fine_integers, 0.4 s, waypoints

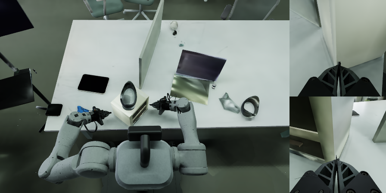R 454 -67 69, 29 82 -50, 94 -33 -1, 0. L 391 231 73, 43 -74 -52, -86 -50 -1, 0. Camera -129 16 1231, 49 -3 -87, -2 -100 2
45420,-6707,6939,-18898,-13289,-10818,0,39143,23054,7309,20608,-11902,11703,0

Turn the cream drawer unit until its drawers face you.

47812,-3643,7213,-18190,-13957,-10522,0,37141,19578,7048,21043,-11021,12139,0
